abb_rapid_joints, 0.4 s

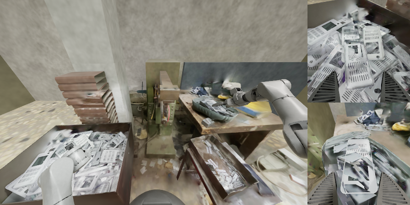R joints -5 -54 -9 -65 29 -66 27, 713 -582 971, 70 -1 -72, -6 -100 -5, 113. L joints 65 -11 -33 -134 -46 66 56, 378 524 766, 39 52 -76, 83 -56 4, 114. Base. Camera 42 24 1405, 86 -1 -50, -1 -100 0
T_ROB_R: MoveAbsJ [-5.2,-53.6,-8.8,-64.8,28.6,-66.2,27.3], vmax, fine, tool0;
T_ROB_R: g_MoveTo 113.5;
T_ROB_L: MoveAbsJ [64.7,-10.5,-33.2,-133.8,-45.8,65.9,56.1], vmax, fine, tool0;
T_ROB_L: g_MoveTo 113.8;
Set_base [0.0,0.0,0.0];

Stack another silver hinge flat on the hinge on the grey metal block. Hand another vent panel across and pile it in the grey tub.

T_ROB_R: MoveAbsJ [-20.0,-64.7,3.6,-79.6,38.0,-69.4,29.5], vmax, fine, tool0;
T_ROB_R: g_MoveTo 90.7;
T_ROB_L: g_MoveTo 115.4;
Set_base [0.0,0.0,0.1];
